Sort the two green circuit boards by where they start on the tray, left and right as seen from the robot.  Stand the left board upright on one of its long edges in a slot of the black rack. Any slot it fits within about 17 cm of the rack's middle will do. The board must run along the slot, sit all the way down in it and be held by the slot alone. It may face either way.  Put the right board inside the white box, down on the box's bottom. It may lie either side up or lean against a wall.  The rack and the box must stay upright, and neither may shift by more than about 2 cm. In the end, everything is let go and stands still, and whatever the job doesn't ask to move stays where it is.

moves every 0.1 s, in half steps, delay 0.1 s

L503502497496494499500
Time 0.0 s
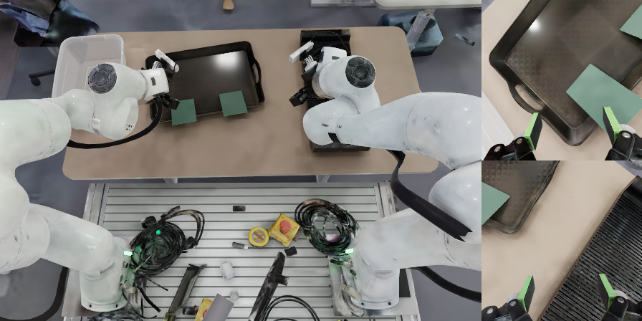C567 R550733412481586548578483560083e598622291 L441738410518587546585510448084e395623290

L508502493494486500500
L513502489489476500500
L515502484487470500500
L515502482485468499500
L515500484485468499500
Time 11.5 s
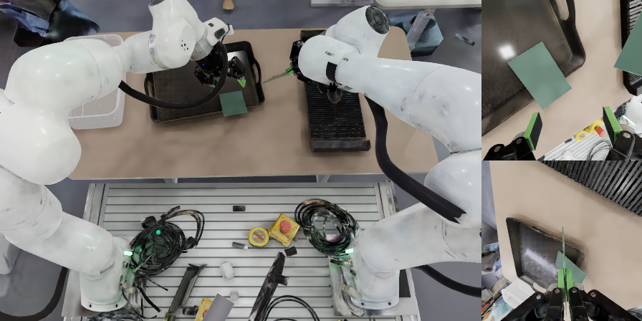C567 R540720419460587528536543417002e598622296 L495728409542590490589457489084e409630319

R553498511485514488498 L500520511496488518500
R555502512483518489498 L491522512496486523500
R553502512486516490498 L497518510497490520500
R553500512486514490498 L502518510497490520500
R557502511483518487498 L493524511496486525500
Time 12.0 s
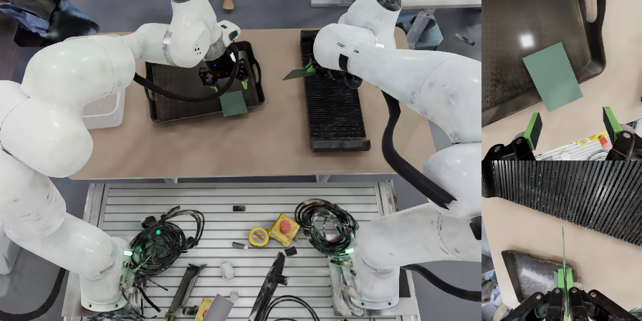C567 R554720422471594520526528408002e598622298 L495733411527596491596473501084e413632324

R555502512485516488498 L496520512497488520500
R554498514486514490498 L502520512498488518500
R557500511485518488498 L491524512496486523500
R555500512485514488498 L495522510497490522500
R552506513486514490498 L503540509498492513500
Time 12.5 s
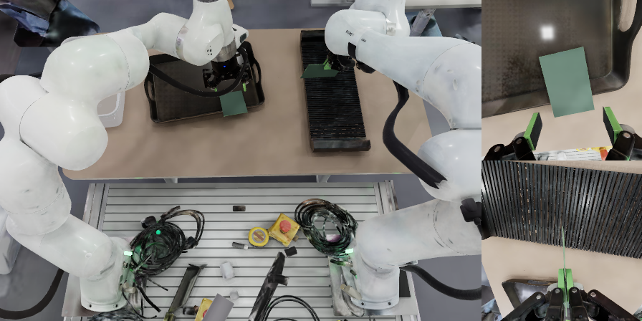C567 R569720425483598511514513402002e597623303 L494739413509599490599492513084e418636329

R548514510486516490498 L496556508500492511500
R558516513487514488498 L494564506498494511500
R533506509492508495498 L502538506500498506500
R514516503495504498498 L502506506
R509526501497504499498 L495492504
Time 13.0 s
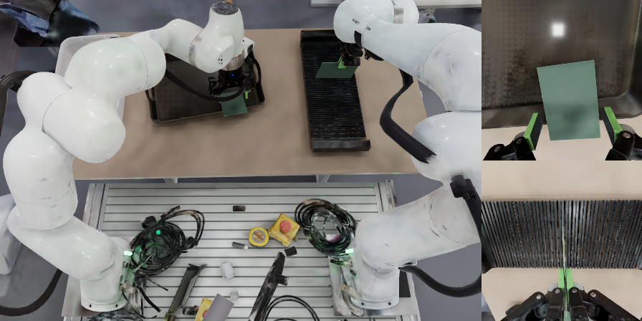C567 R579723427490599502504503400002e597624310 L494751414502599488598500518084e423642334

R511534502 L496498499
R510524505499502496498
R507516502
R507514502
R505514502499502498498
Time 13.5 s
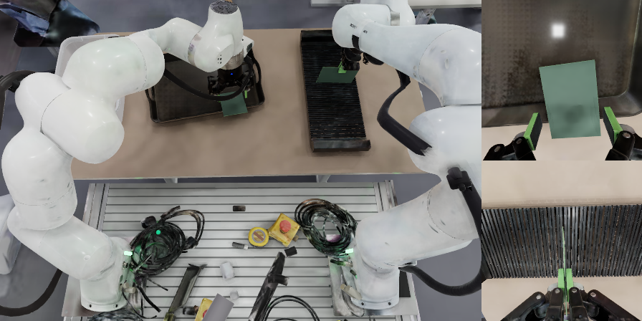C567 R581729427492600500503501400002e597625313 L494750414502599489598500518084e422641334

R507514502
R510514503499502498498
R508512504
R505506502
hold
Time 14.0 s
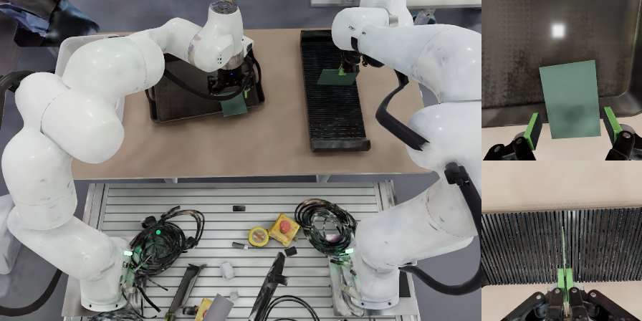C567 R582733427492600500502500400002e597625315 L494750414502599489598500518084e422641334

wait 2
R502510495
R502520493
R500524494
R497516499
R492508503
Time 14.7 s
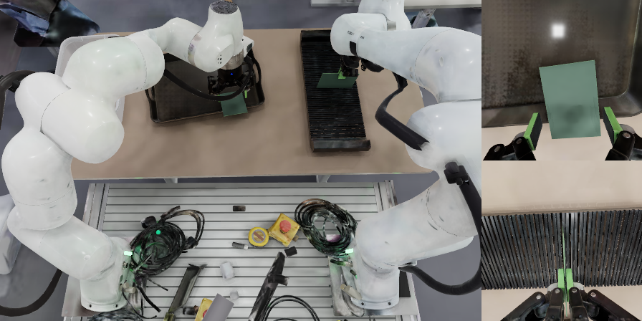C567 R582736426493600500502500400002e597625315 L494750414502599489598500518084e422641334

R491504505
R489504506
R489504506
R491506503
R492508501
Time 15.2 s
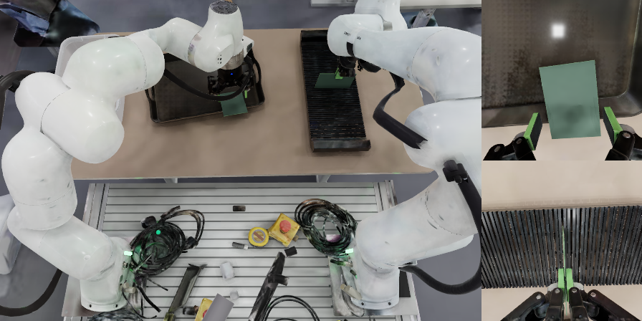C567 R580737427493600500502500400002e596626316 L494750414502599489598500518084e422641334

R494512500501500496498
R494514500499500492498
R496512499499500492498
R498508501
R500506500501502496498
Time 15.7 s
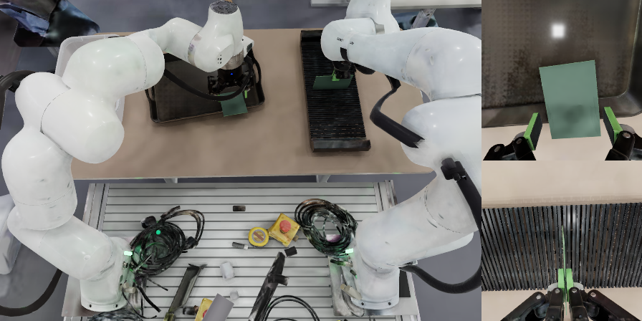C567 R578739427497600500502500400002e595626317 L494750414502599489598500518084e422641334

R500504500
R500500500
hold
hold
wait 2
R500500500500500500533 L500512500
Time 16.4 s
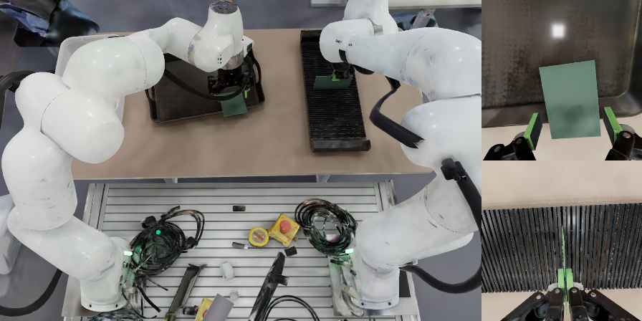C567 R579739427499600500501500400002e595626317 L494750414502599489598500518084e422641334

R500502500500500500533 L500524500501498502500
R500500500500500500530 L500530500
R500500500500500500522 L502526499
R500492500500500500514 L500518500
R500486500500500500506 L500516500
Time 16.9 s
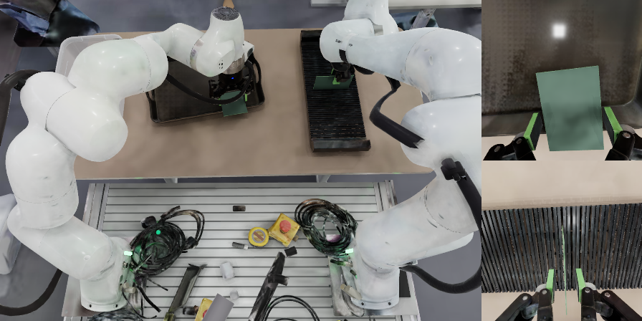C567 R579739427499600500501500400031e595626317 L494755414501599489598501519084e423643335

R500460500 L500516500
R499448498 L500512500
R501446497 L500510500
R501462497 L500506500502500499484
R503474501 L500502500502500499484
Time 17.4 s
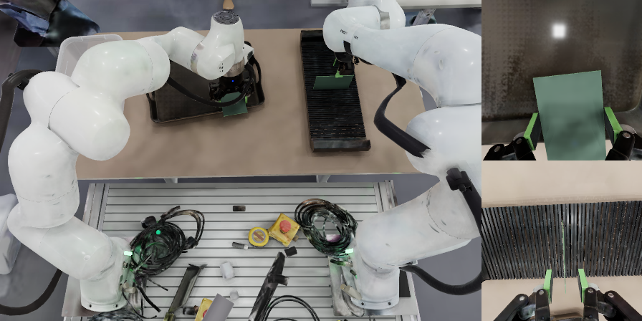C567 R578729427498600500501500400035e596625313 L494759414501599489598501519083e424644336

R503476501 L498500501500500500487
R502478499 L497500499500500500488
R502484499 L497500499500500500488
R502488499 L499500498500500500488
R502486499
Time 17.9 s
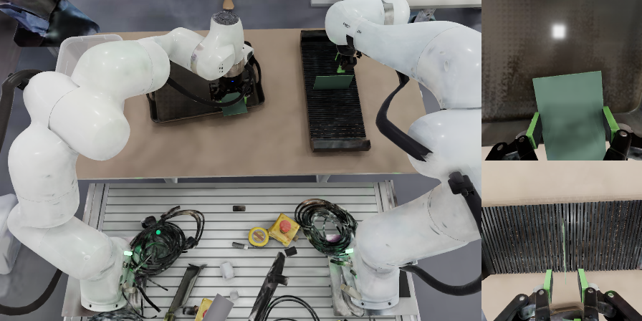C567 R578723427498600500501500400035e596624312 L494759414501599489598501519080e424644336

R502484499
R502486499
R502494499
hold
hold
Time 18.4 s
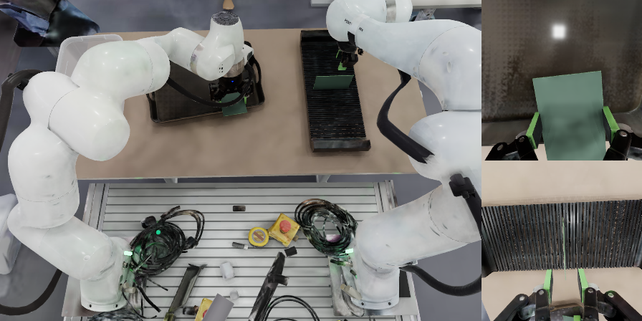C567 R578721427498600500501500400035e596624311 L494759414501599489598501519080e424643336

hold
hold
L500482500
L500462500
L484430502
L468412505502502499490
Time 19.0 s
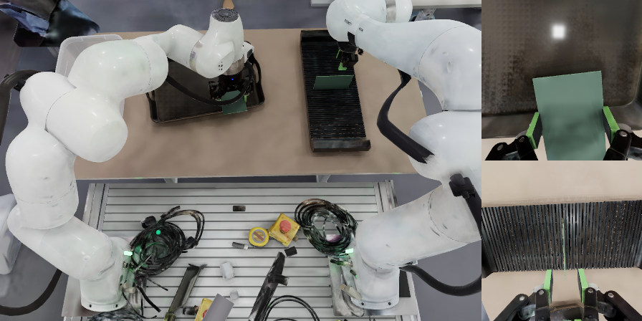C567 R579721427499600500501500400035e596624311 L494754414501599490598501519080e423642334

L447432507
L436462506503502501490
L433482508
L462488507
L460484506504502501490
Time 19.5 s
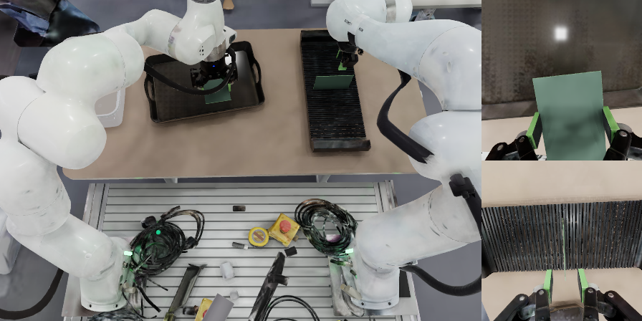C567 R579721427499600500501500400035e596624311 L480741416501600491598500517080e416635328

L448488504
L425482510504502501490
L450484508
L457488505504502501490
L451490505
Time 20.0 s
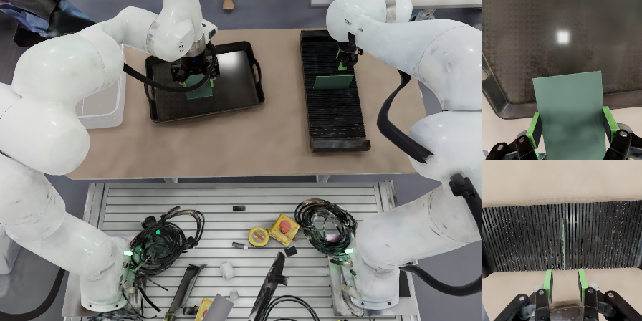C567 R579721427499600500501500400035e596624311 L467737417501600494599500516080e410631322

L423482511504500501490
L450484508
L459488504503502501490
L451488507504504501490
L423480511
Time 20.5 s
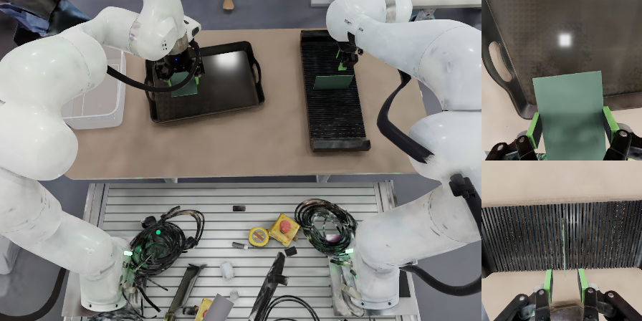C567 R579721427499600500501500400035e596624311 L454734418501600496599500514080e406629318

L449486506
L459490504503502501490
L451490507
L421482512505502502490
L447484507
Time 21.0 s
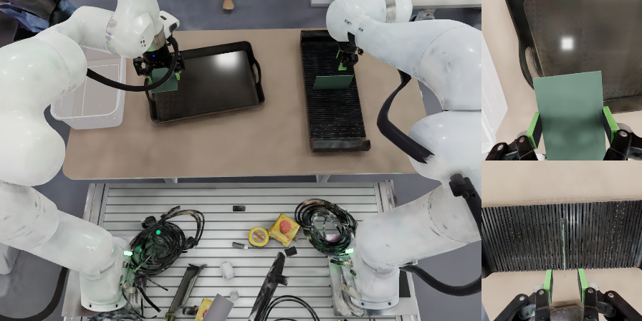C567 R579721427499600500501500400035e596624311 L439730420501600499599499513080e402627314

L459490504
L448494508504502501490
L421488512
L449490506
L460494506503502503490
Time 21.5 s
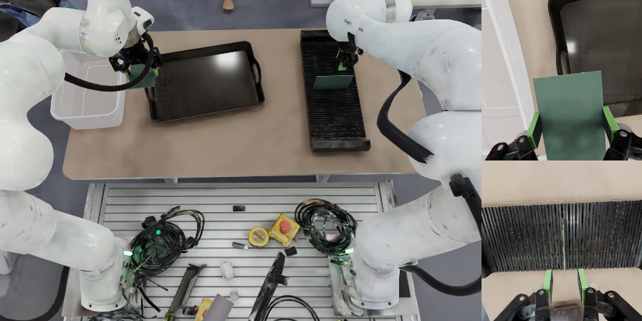C567 R579721427499600500501500400035e596624311 L423728422501600502599499512080e398625309

L448498508
L419494512505502502490
L447492507
L457496505
L448500508503502501490
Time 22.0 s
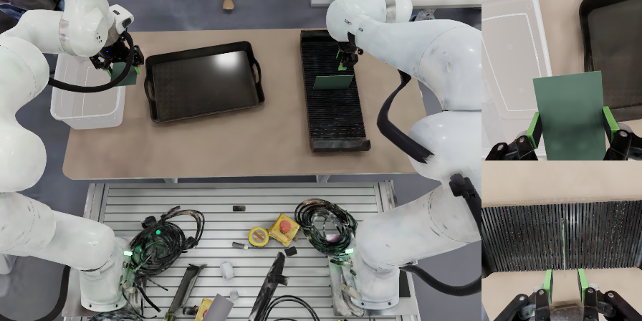C567 R579721427499600500501500400035e596624311 L410727423500600504599500510080e395625307

L419498512505502502490
L447498507
L459496504503502501490
L446496509503502501490
L423496511505502502490
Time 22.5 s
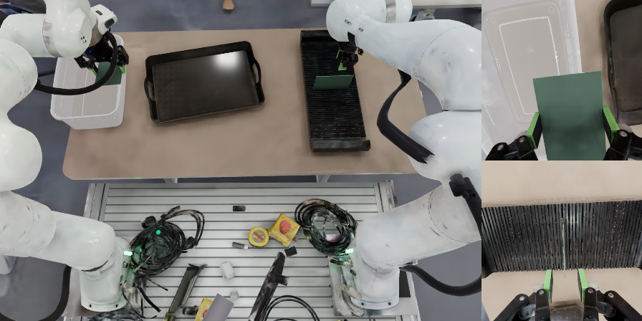C567 R579721427499600500501500400035e596624311 L397726425500600507600500509080e394625306

L448498508
L469498507
L468498505
L458496507503502501490
L469498507
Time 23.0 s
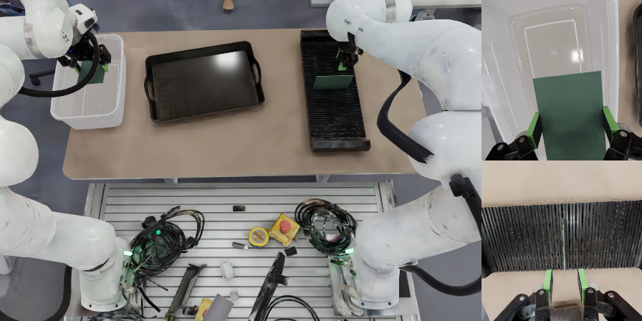C567 R579721427499600500501500400035e596624311 L384726426499600509600500508080e392625306

L481498507
L482498504
L483498506
L483498506
L485498505
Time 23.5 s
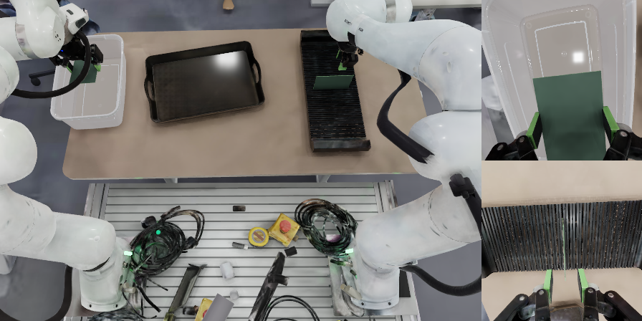C567 R579721427499600500501500400035e596624311 L379726427499600510600500507080e391625307

L482498504
L489498504
L495498504
L499498504
hold
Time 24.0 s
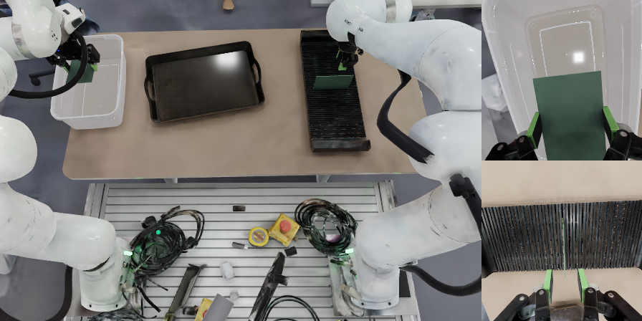C567 R579721427499600500501500400035e596624311 L377726427499600510600500507080e391625307

hold
hold
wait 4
L498530501
L498560501
L498564501
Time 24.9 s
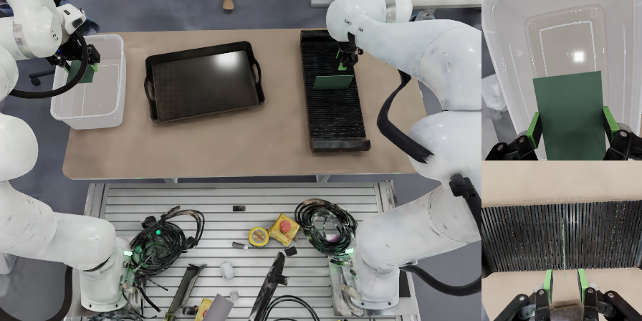C567 R579721427499600500501500400035e596624311 L376729427499600509600500507080e391625309

L499558503504500501490
L498556501
L499558498
L501558502
L501544504
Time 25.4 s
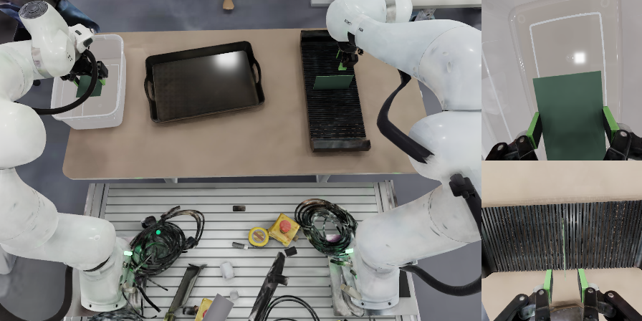C567 R579721427499600500501500400035e596624311 L376745427499599510600501507080e392627316

L500546500
L500538500
L501526502
L500520500
L500520500
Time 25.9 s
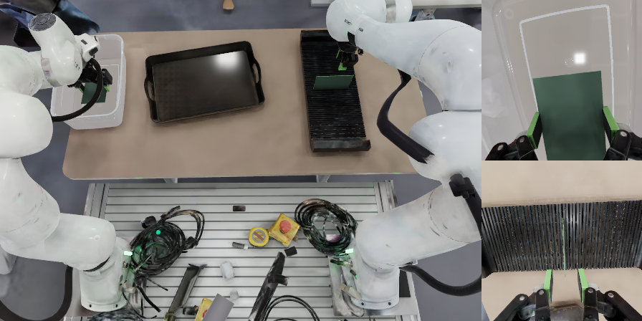C567 R579721427499600500501500400035e596624311 L376755427499599510600501507080e393629321

L500518500
L503510501
L502510499
L500514500
L500516500
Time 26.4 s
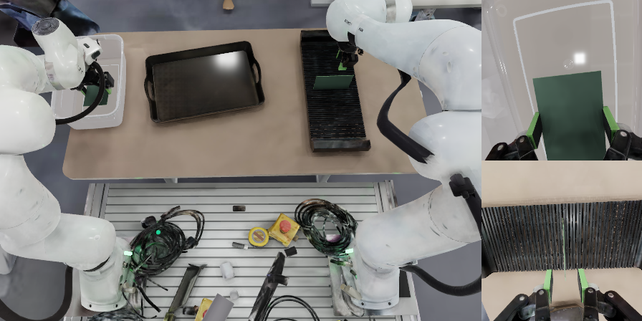C567 R579721427499600500501500400035e596624311 L376758427499599510600501507080e393630323

L501512502
hold
hold
hold
hold
L500498500500500500514
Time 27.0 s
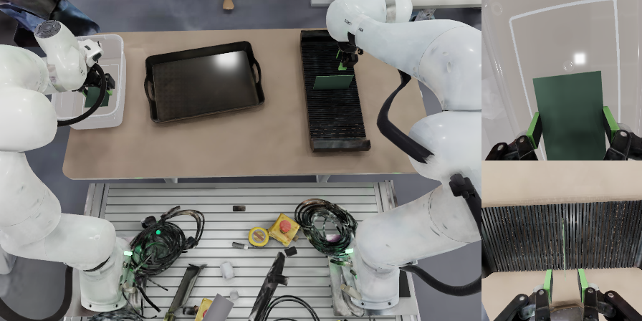C567 R579721427499600500501500400035e596624311 L376760427499599511600501507080e393630324

hold
hold
L499498498
L499492498
L499486498
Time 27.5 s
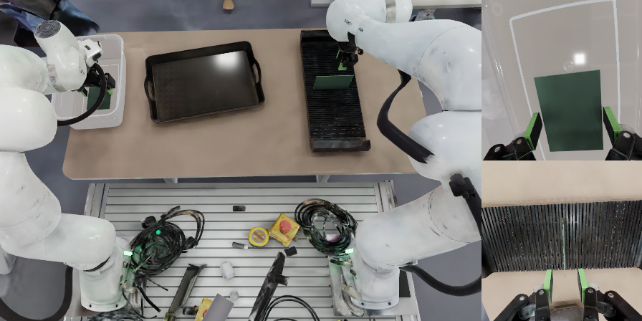C567 R579721427499600500501500400035e596624311 L376760427499599511600500507084e393630324

L499466498
L498454501
L498422501
L499404498
L499394498
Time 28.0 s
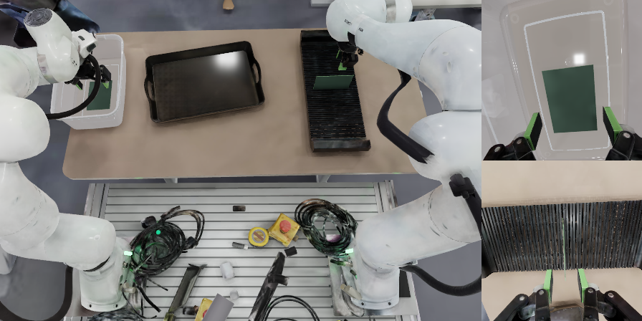C567 R579721427499600500501500400035e596624311 L376747428499599511600500507084e392628317

L499398498
L498402501
L500400500
L499442498
L499486498
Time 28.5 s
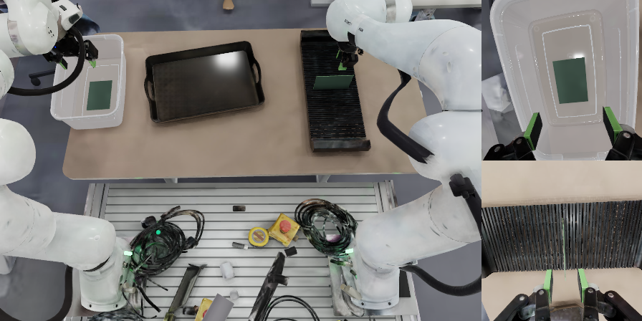C567 R579721427499600500501500400035e596624311 L376721427499599511600500507084e391625306

L499514503
L499504504
L499496503
hold
hold
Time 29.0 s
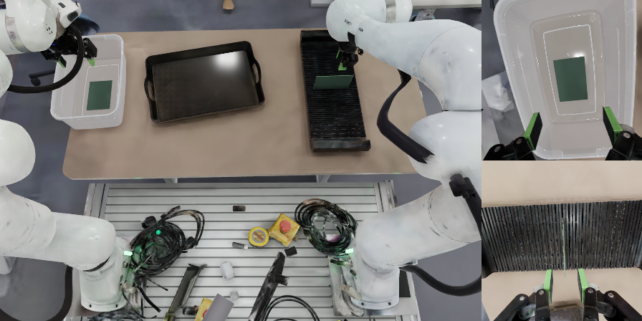C567 R579721427499600500501500400035e596624311 L376720427499599511600500507084e391625305

hold
hold
hold
hold
hold
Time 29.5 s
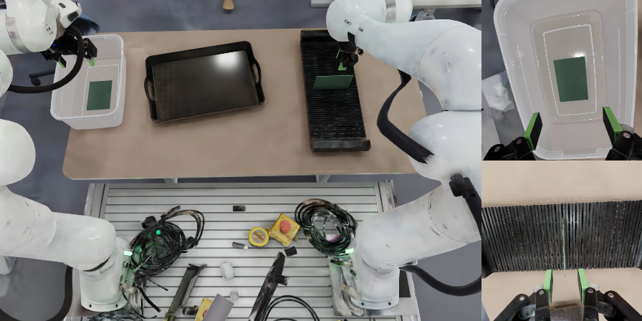C567 R579721427499600500501500400035e596624311 L376721427499599511600501507084e391625306

hold
hold
hold
hold
hold
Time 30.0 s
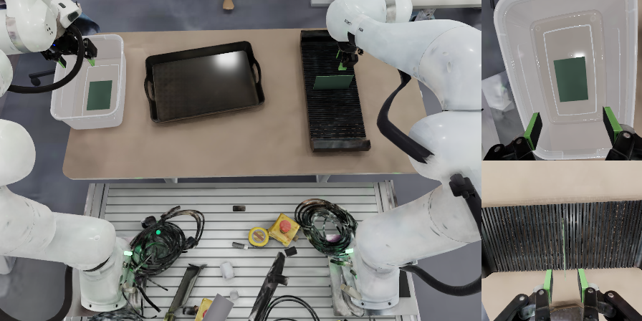C567 R579721427499600500501500400035e596624311 L376721427499599511600501507084e391625306

hold
hold
hold
hold
hold
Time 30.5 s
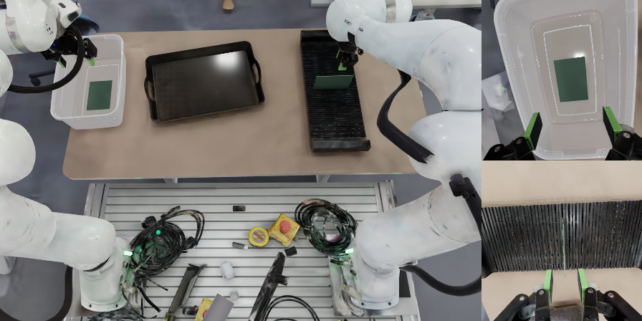C567 R579721427499600500501500400035e596624311 L376721427499599511600501507084e391625306

done
